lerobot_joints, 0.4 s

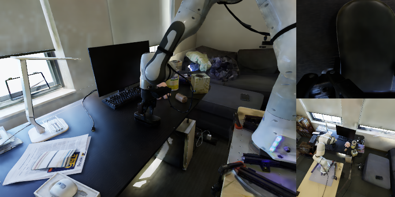R joints -18 33 18 -124 -2 157 5, 558 31 43, 0 14 -99, 7 99 14, 68. Camera 154 625 504, 50 -75 -44, -85 -53 -5
{"j1.pos": -17.7, "j2.pos": 33.2, "j3.pos": 17.8, "j4.pos": -124.2, "j5.pos": -2.4, "j6.pos": 156.7, "j7.pos": 4.6, "grip.pos": 77}

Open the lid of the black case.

{"j1.pos": -47.1, "j2.pos": 41.2, "j3.pos": 39.0, "j4.pos": -123.1, "j5.pos": 13.7, "j6.pos": 151.2, "j7.pos": -22.0, "grip.pos": 32}
